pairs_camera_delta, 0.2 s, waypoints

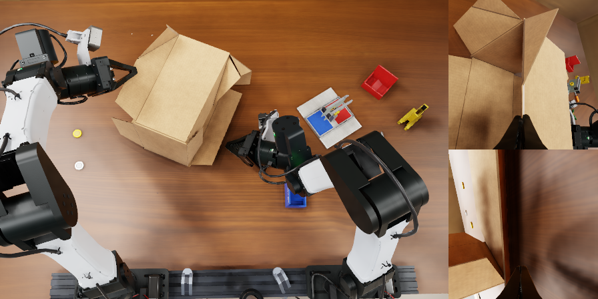R 15 -9 928, -79 -18 58, 46 45 77, 0. L -201 -168 814, 77 -28 58, 60 0 -80, 3. Camera 908, 0 -30 -95

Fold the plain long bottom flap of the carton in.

R: position x=+0 y=+3 z=+5 rotation rx=-0.9 ry=+0.3 rz=+0.4 | L: position x=-2 y=+4 z=+10 rotation rx=-1.1 ry=-2.1 rz=+0.1 grip=-3
